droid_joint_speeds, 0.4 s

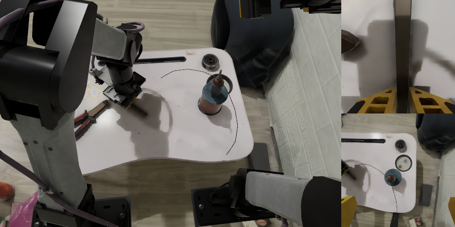R joints -12 76 97 -83 -7 -12, 273 -212 376, 49 3 -87, 3 -100 -1, 94. L joints -18 117 63 -36 0 -66, 315 72 14, 0 0 -100, 74 -67 -1, 10. Camera -28 9 646, 42 -8 -91, -10 -99 4

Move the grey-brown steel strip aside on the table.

[0.00, 0.00, 0.00, 0.00, 0.00, 0.00, 0.00, 0.09, -0.10, 0.19, -0.31, 0.01, -0.34, 1.00]
